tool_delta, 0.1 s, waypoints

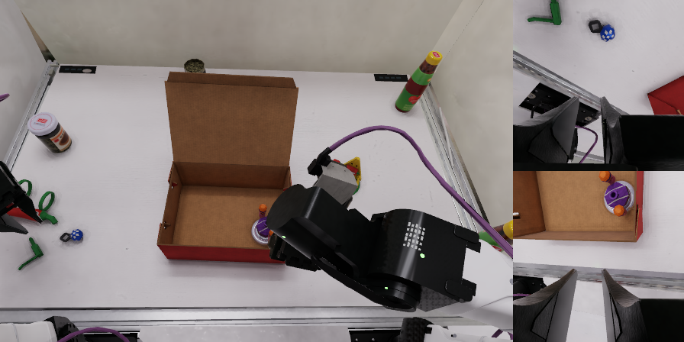R 61 502 164, -27 78 56, 92 38 -9, 28. L -392 551 211, 0 100 6, 70 -5 71, 27. Camera 702, 3 86 51, 100 -4 0

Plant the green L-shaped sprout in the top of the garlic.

R502502501498503501501 L537464500500504505499
